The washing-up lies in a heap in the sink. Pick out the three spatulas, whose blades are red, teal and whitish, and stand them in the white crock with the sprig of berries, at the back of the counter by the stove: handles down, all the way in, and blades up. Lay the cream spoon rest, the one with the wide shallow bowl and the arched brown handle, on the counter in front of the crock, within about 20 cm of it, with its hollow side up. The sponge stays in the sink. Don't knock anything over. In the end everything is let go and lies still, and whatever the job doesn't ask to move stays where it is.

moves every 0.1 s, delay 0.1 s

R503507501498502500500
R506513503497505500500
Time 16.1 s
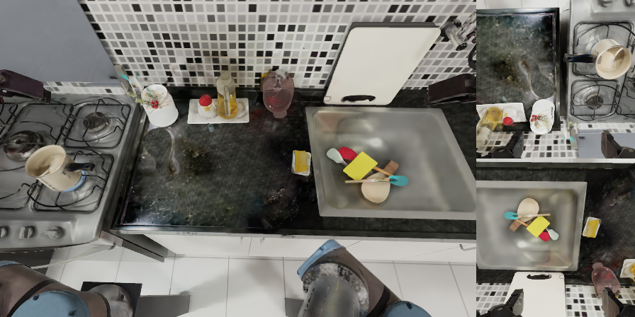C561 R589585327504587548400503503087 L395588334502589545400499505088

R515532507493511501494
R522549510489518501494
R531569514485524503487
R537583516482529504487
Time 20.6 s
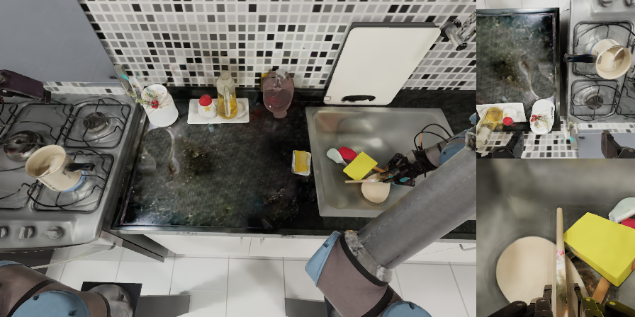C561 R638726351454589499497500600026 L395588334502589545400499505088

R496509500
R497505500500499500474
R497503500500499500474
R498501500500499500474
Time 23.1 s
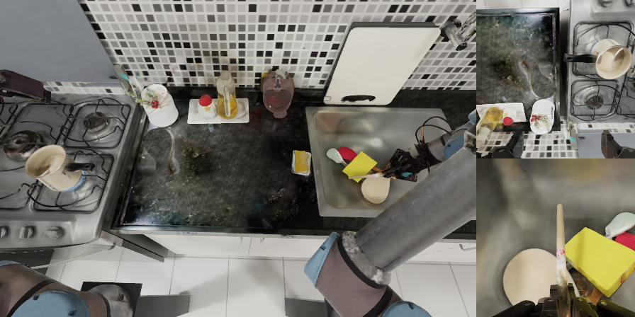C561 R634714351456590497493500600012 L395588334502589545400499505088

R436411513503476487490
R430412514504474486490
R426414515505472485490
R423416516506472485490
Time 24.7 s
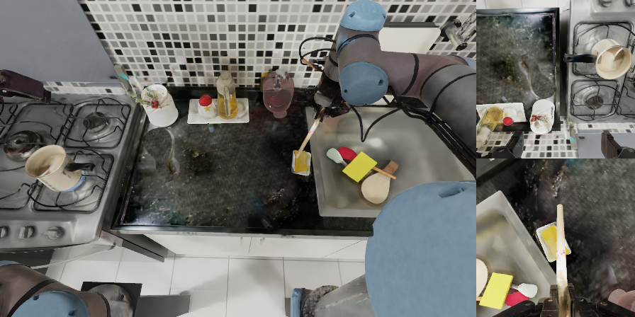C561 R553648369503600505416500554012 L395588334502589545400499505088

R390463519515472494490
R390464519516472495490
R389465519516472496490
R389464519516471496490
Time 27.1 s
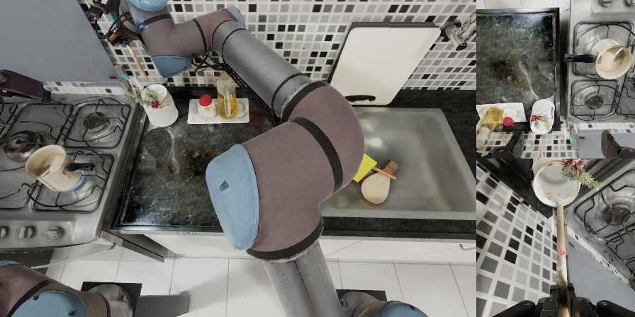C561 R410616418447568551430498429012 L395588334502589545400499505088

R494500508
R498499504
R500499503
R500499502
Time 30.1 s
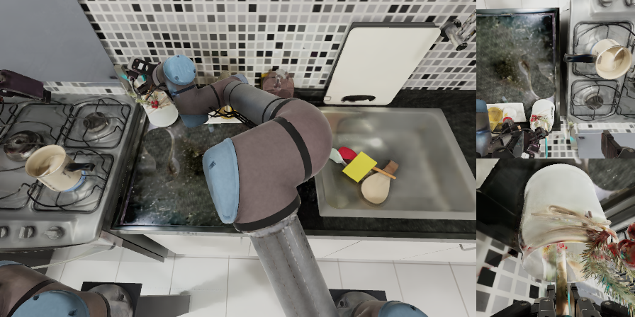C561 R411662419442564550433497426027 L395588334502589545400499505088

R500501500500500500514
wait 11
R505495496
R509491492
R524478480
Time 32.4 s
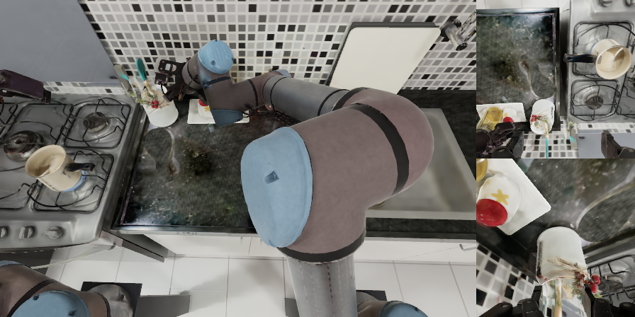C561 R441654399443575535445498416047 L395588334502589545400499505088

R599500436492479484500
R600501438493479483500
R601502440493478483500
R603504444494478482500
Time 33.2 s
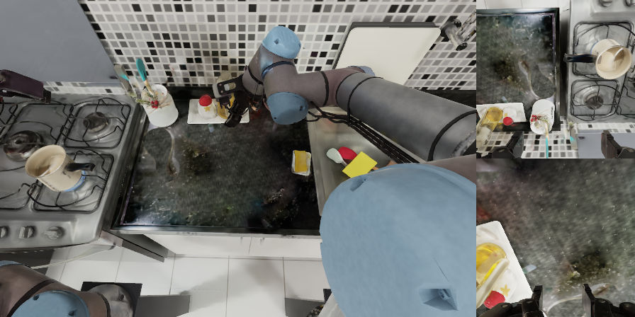C561 R490655371461592508477499403047 L395588334502589545400499505088

R613515472498478481500
R613518479499478480500
R614520485500478480500
R614522490501478481500
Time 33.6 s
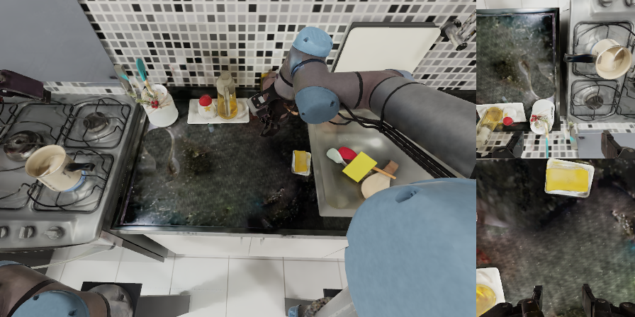C561 R517659364476597500495499400047 L395588334502589545400499505088

R614523494502478481500
R614524496502478481500
R614524498503478481500
R614524499504479481500
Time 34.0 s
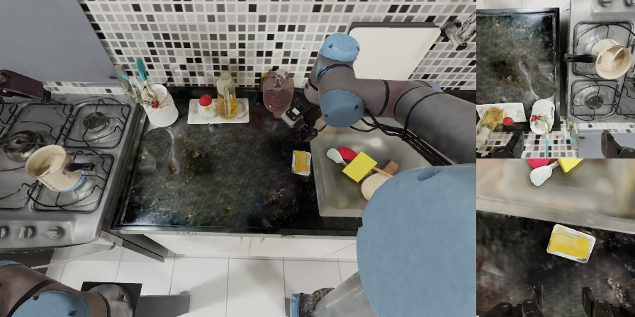C561 R545665362492600499514500401047 L395588334502589545400499505088

R615524499505479482500
R614527500506479482500
R613531500507478482500
R608541501508478482510
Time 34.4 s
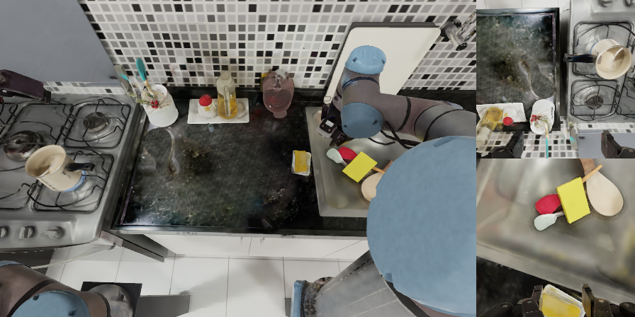C561 R572671362507600503531500405047 L395588334502589545400499505088

R603550501509478482510
R594563501510478482525
R586572502510478483525
R577579502511479484531
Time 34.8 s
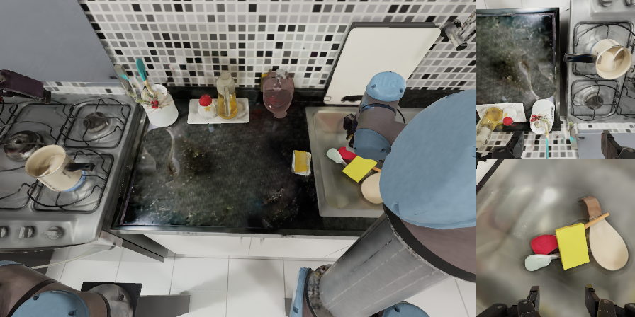C561 R595681363519598511547501412054 L395588334502589545400499505088

R571583502511479485528
R554579500509484488520
R538575499506488491515
R523560498504493495506
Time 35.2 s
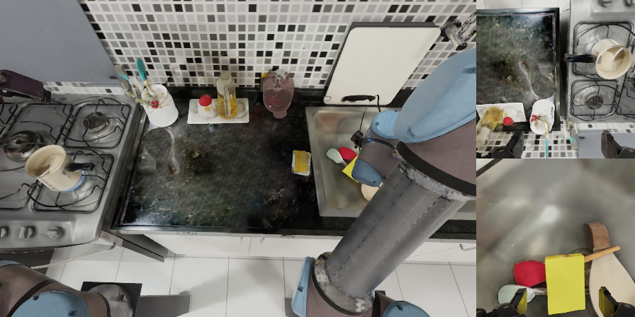C561 R615702364529592525563502422083 L395588334502589545400499505088

R512547498502496497500
R506531498
R502518499
R501509500
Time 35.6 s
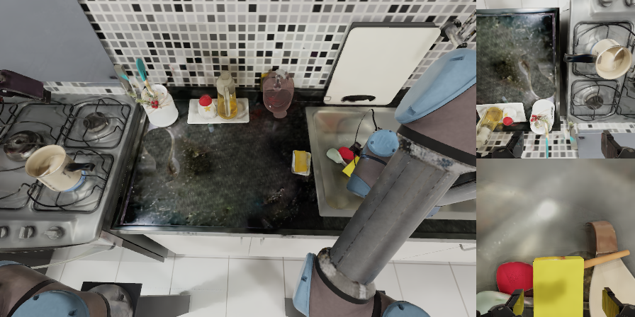C561 R619715364531591528566501425087 L395588334502589545400499505088

R501504500
hold
hold
hold
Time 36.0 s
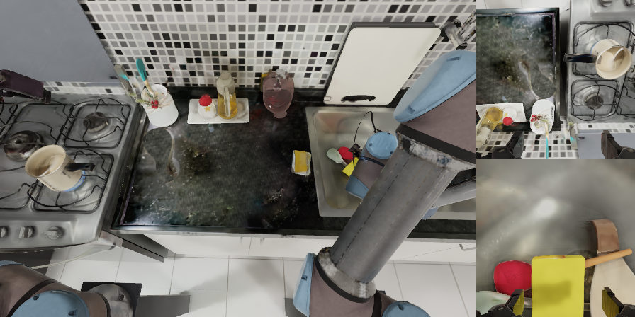C561 R619716364531591529566501425087 L395588334502589545400499505088

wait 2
R498505500
R495510500500499502500
R495515501
R496518502
R498519502
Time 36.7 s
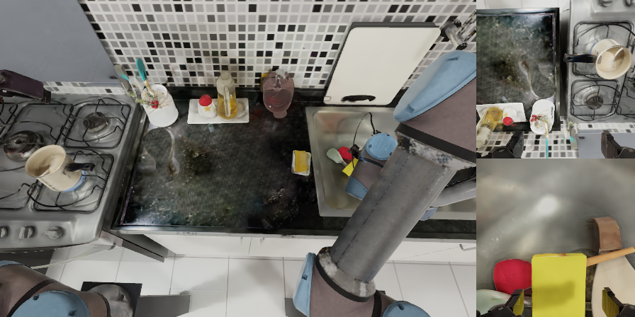C561 R618718364530591529567502426087 L395588334502589545400499505088

R500520503
R501520503
R502520503
R502519503
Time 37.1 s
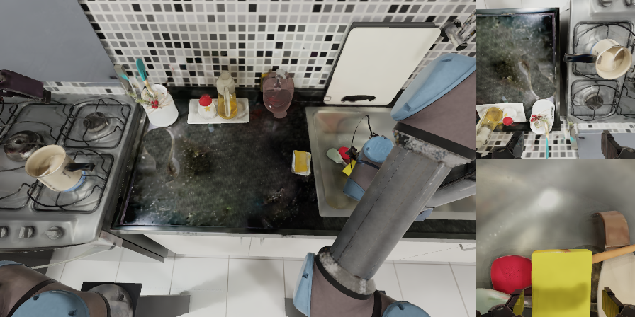C561 R618723364529591529567502426087 L395588334502589545400499505088

R502518503
R502513502
R501508501
R501505500500500500460
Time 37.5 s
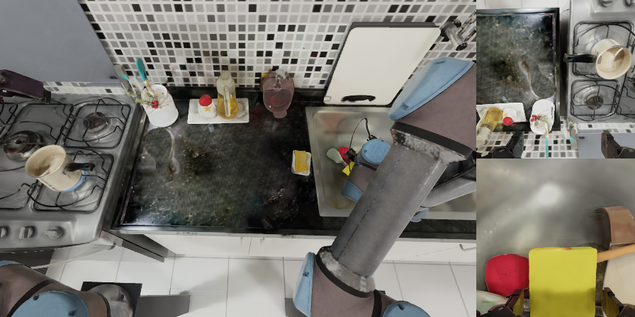C561 R619727365529591529567502426087 L395588334502589545400499505088

R500502500500500500460
R500501500500500500460
hold
R500500500500500500460
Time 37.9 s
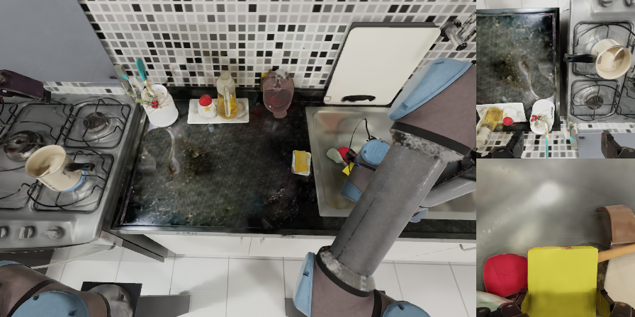C561 R619728365529591529567502426071 L395588334502589545400499505088

R500500500500500500460
R500500500500500500460
R500500500500500500460
hold
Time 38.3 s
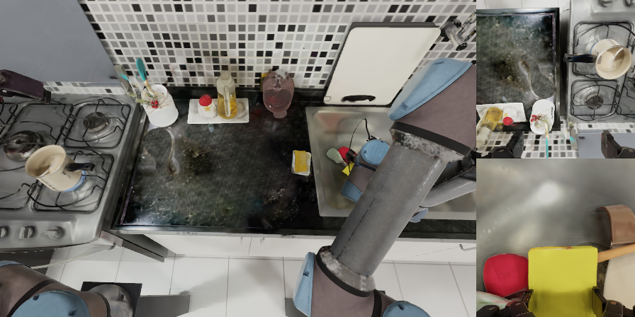C561 R619728365529591529567502426065 L395588334502589545400499505088

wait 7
R500493500
R500485500
R492473493497497503490
R485462487494495506490
R464468468485488513490
R446477452477483519490
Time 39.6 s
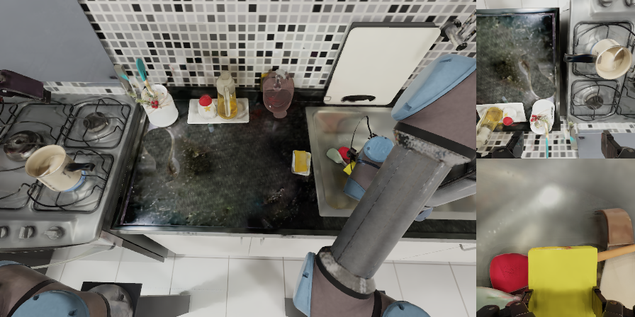C561 R617723364527592528569502427065 L395588334502589545400499505088

R436491443472479521490
R432503438470478522490
R446521451477483516490
R462536465484488511490
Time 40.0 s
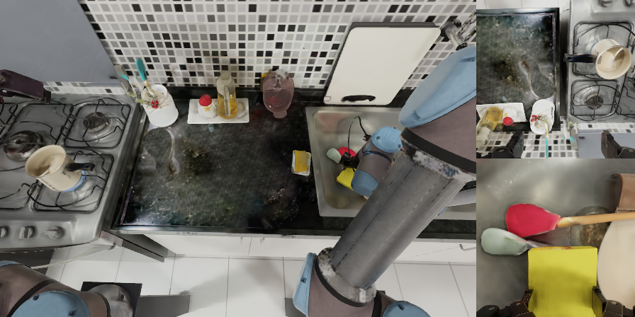C561 R604720352508599510579500439065 L395588334502589545400499505088

R477539479491493506490
R487539488495497503490
R494532495498498502490
R497526498
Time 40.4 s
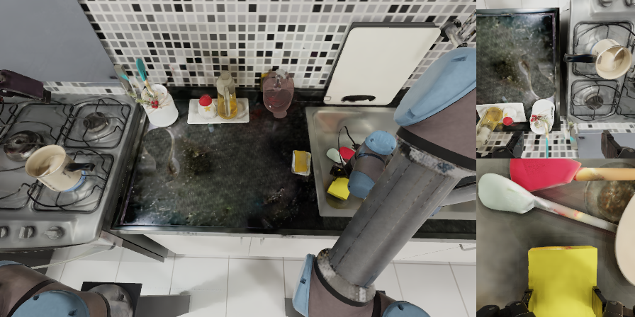C561 R597727345501600501583500445065 L395588334502589545400499505088

R498518499
R499512500
R500506500500500500522
R500503500500500500522
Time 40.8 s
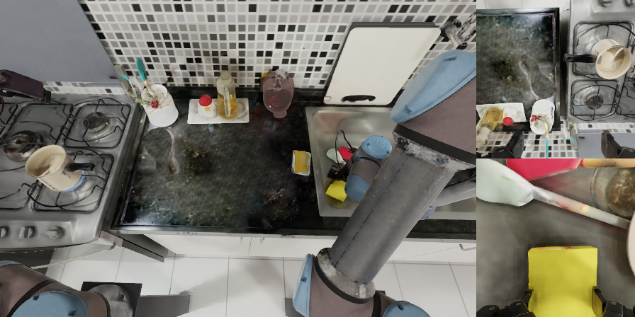C561 R596734345500600500584500445065 L395588334502589545400499505088

R500501500500500500522
R500501500500500500522
R500500500500500500521
R500500500500500500505
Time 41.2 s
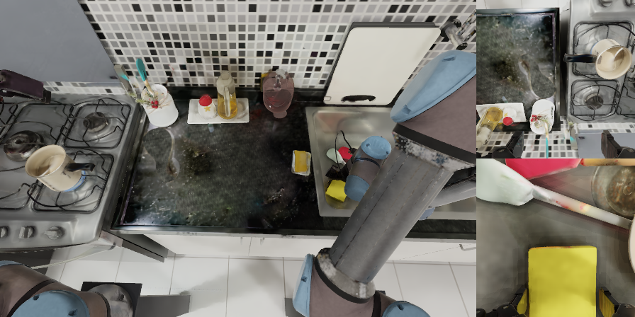C561 R596734345500600500584500445084 L395588334502589545400499505088

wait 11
R500492500
R500484500
R502462502
R504442504
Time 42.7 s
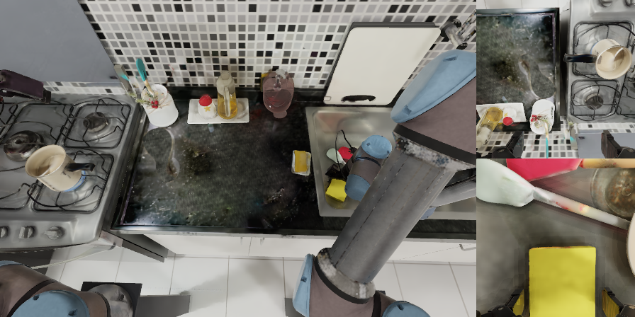C561 R596732345500600500584500445087 L395588334502589545400499505088

R511441510503513497492
R517445516506526494492
R525458523509540491482
R531469528510549488482
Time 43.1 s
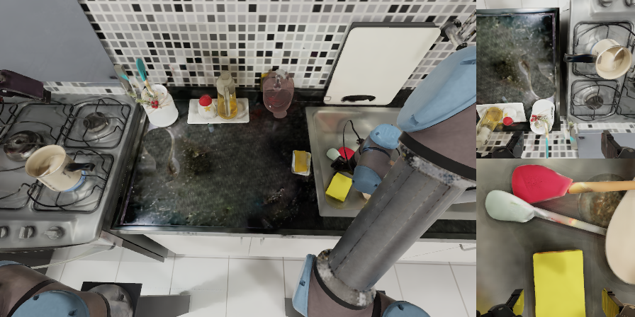C561 R598719347502600502578500438084 L395588334502589545400499505088

R535477533510554486479
R538481537510557484481
R540484538508558483479
R540487538507559482482
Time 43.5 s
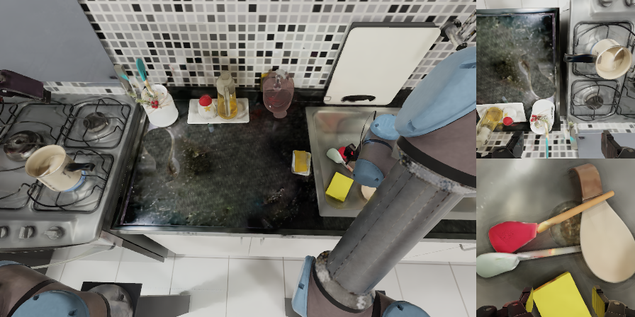C561 R606713355515599506545499411066 L395588334502589545400499505088

R540487537504559481478
R540488537502559480481
R538490534499558481478
R535493532497557481481
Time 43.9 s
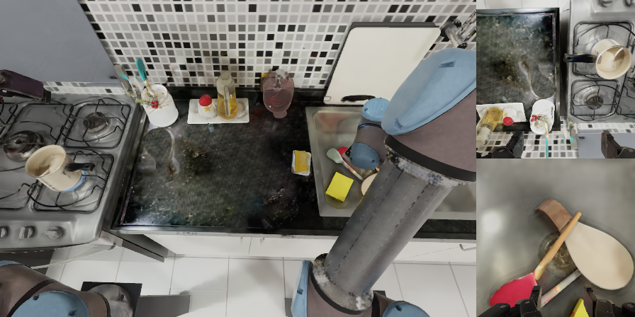C561 R617710363531595497496499400047 L395588334502589545400499505088

R528510526497544485487
R521525520497532489490
R513531513498519493500
R507533507499510496500
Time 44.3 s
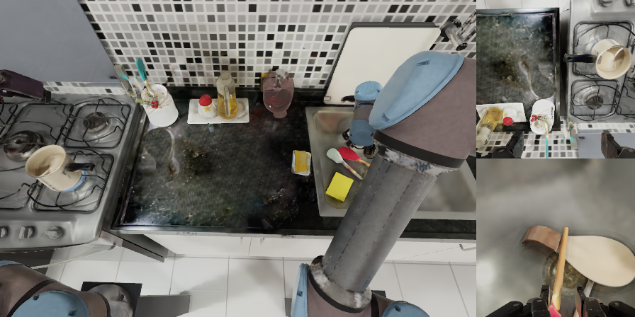C561 R624710370539590482460499409031 L395588334502589545400499505088

R503525504500505498500
R501517502
R501509501
R500505501
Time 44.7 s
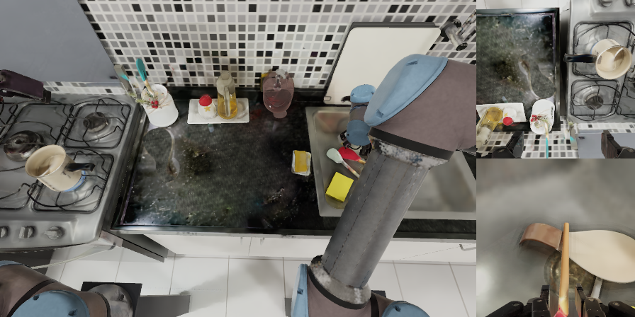C561 R625717371540589478452500412031 L395588334502589545400499505088

R500503500
hold
hold
hold
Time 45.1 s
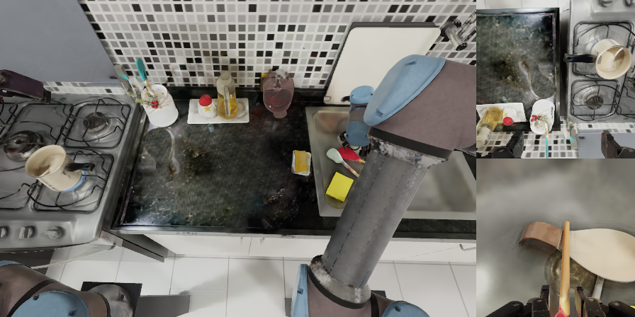C561 R625718371540589478452500413031 L395588334502589545400499505088

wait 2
R496505500499503500500
R493511500499505500500
R493517499499506501500
R494521499500505500500
R497523498500504501500
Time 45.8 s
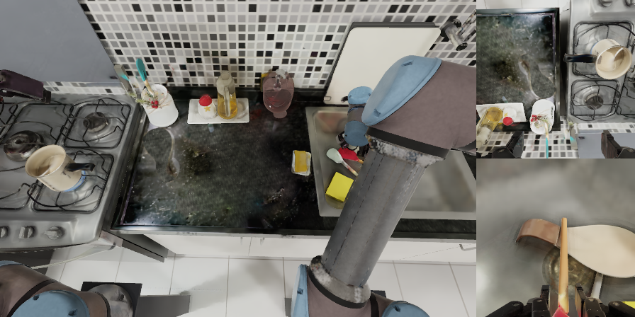C561 R624720371539589476449500414031 L395588334502589545400499505088

R500523498
R502522498
R504521498
R504515498
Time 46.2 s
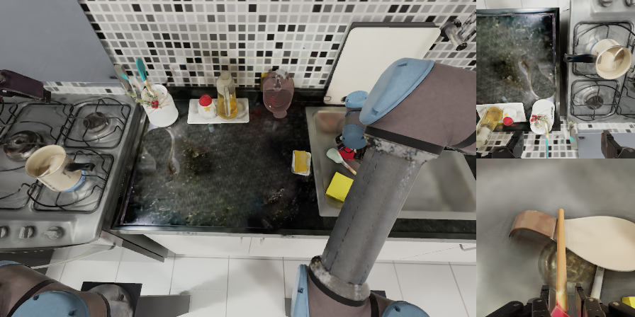C561 R624726371538589475447499415031 L395588334502589545400499505088

R503510499
R502505499500500500469
R501503500500500500469
R501501500500500500469
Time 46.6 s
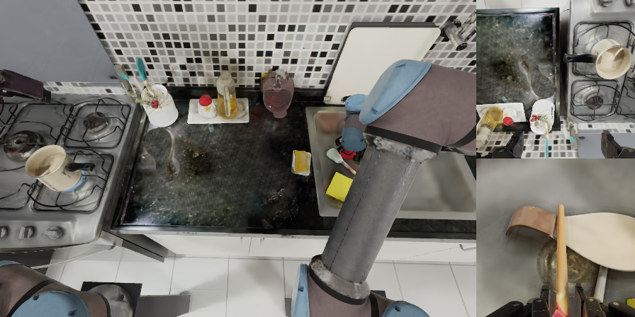C561 R624729370538589475447499415031 L395588334502589545400499505088

hold
R501500500500500500480
R500500500500500500487
R500500500500500500487
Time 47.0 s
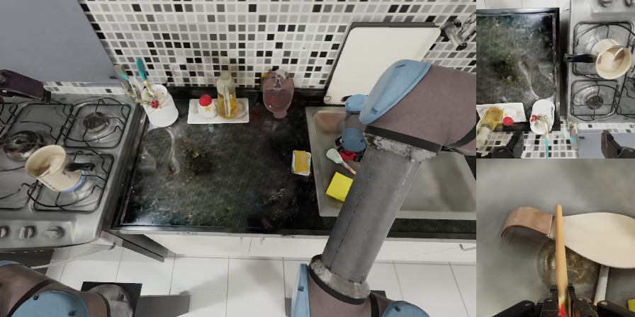C561 R625729370538589475447499415013 L395588334502589545400499505088

R500500500500500500487
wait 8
R504496497
R509493494
R513478492
R515464491
R505440492501500501490
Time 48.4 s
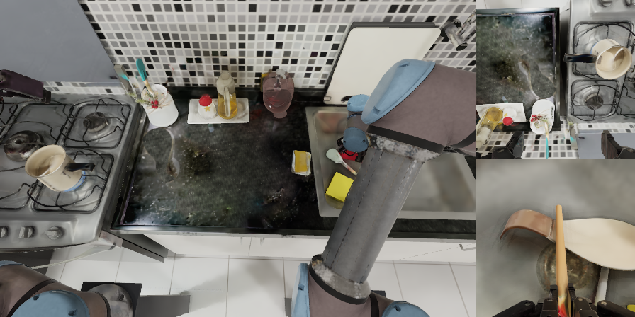C561 R626727369538589475447499415013 L395588334502589545400499505088

R494422492502501503490
R475411492504501507490
R459406490505502511490
R446405489507503513490
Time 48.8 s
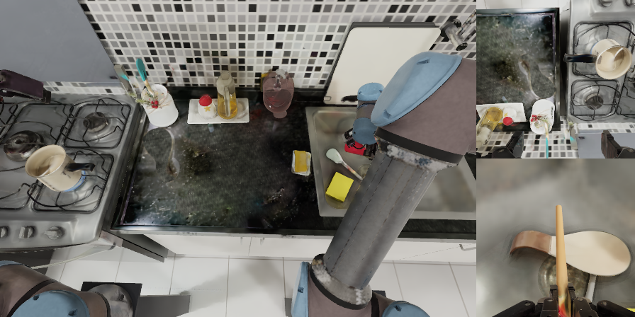C561 R626711368536590477446499416013 L395588334502589545400499505088

R438405488507503515490
R432406488508504516490
R428408489508504516490
R423412491509504517490
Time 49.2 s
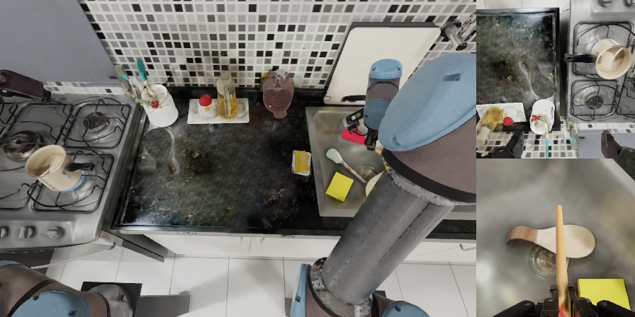C561 R612688366524595481444498417013 L395588334502589545400499505088

R418415494509504517490
R413422498509504517490
R408427501509504517490
R403434507510504517490
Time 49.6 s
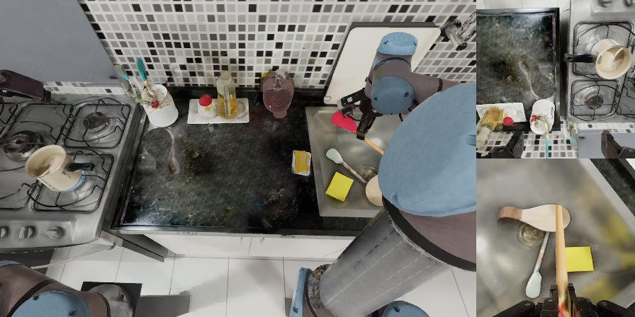C561 R595670364512598487442496419013 L395588334502589545400499505088

R399440510510504517490
R395448514510504517490
R393454517510504517490
R391459519509503516490
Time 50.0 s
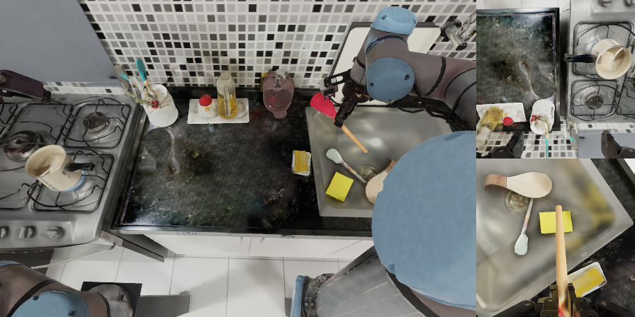C561 R569653367496600497440495421013 L395588334502589545400499505088

R390461520509503516490
R389463520509503516490
R389463521510504516490
R389463521510504516490
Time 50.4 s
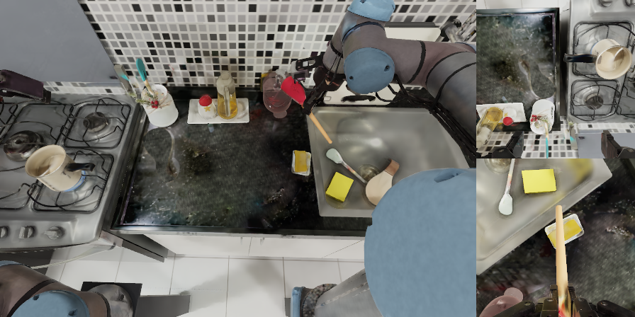C561 R543644373482598505438493422013 L395588334502589545400499505088

R389464522510504516490
R389465522510504516490
R389465522510503516490
R389465521510503516490
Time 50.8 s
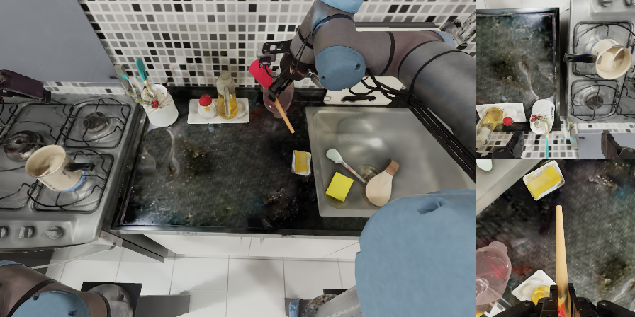C561 R516636379470594514436491423013 L395588334502589545400499505088

R389465521510503515490
R389465521510503515490
R388465521510504515490
R389466523511504515490
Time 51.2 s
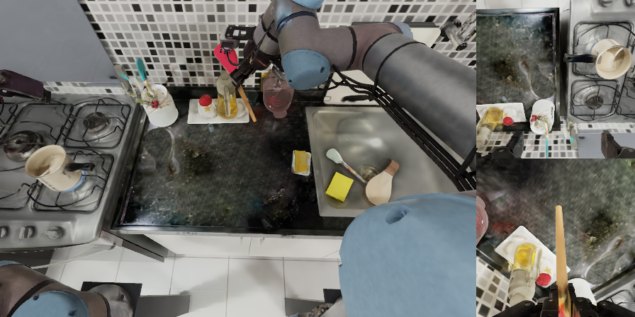C561 R490627385459588523435490424013 L395588334502589545400499505088

R389466524511504516490
R390471531511504516490
R391475537511503516490
R396483547511503516490
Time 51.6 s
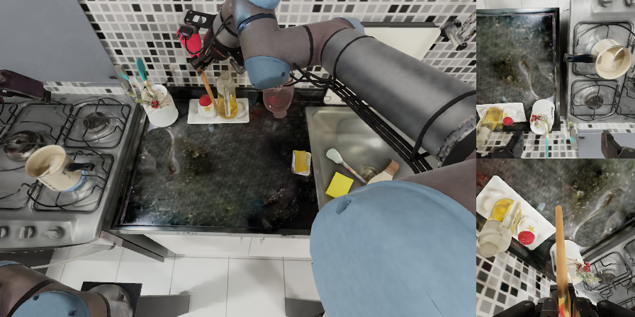C561 R464620392450580533434489426013 L395588334502589545400499505088

R399489556512503516490
R406497564512503515490
R412503569511504515490
R424506565510503513490
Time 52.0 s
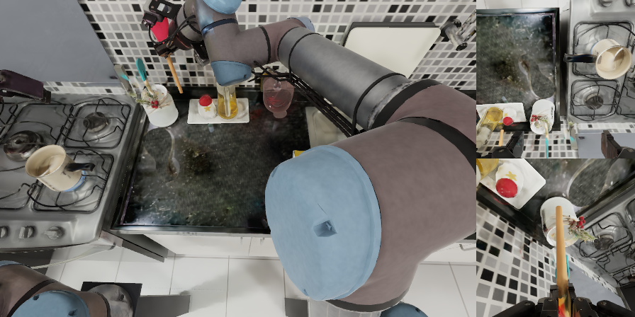C561 R440617405441569542434488426013 L395588334502589545400499505088

R434508560509503512490
R450507546507502509490
R463506535505502507490
R476504522503501504490
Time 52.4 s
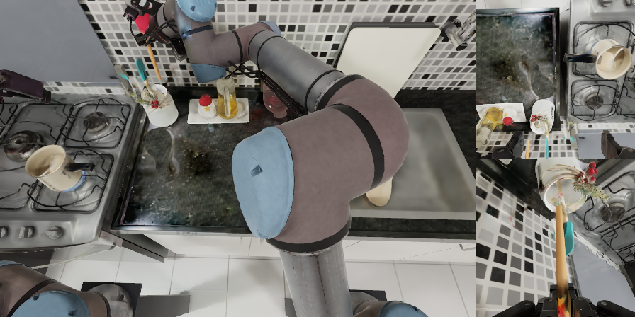C561 R424618420436560548433487427013 L395588334502589545400499505088

R486502513502501503490
R492501506
R495500503
R497500501
